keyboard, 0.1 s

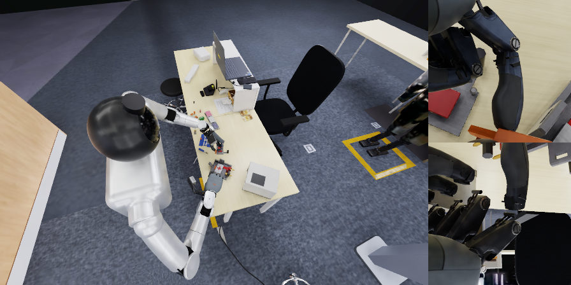R -34 961 369, -9 90 43, 30 -39 87, 35, tips 22 90 50, 6 150 132, -22 87 78, -43 102 82, -63 120 75. L 16 974 583, -17 66 -73, -99 -11 12, 7, tips 20 -61 65, 13 -122 129, -18 -101 59, -38 -117 63, -56 -130 67. Camera 1081, 0 83 56, 100 0 0

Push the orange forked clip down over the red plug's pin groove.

R> z7 L> r2 s5 k1 x7
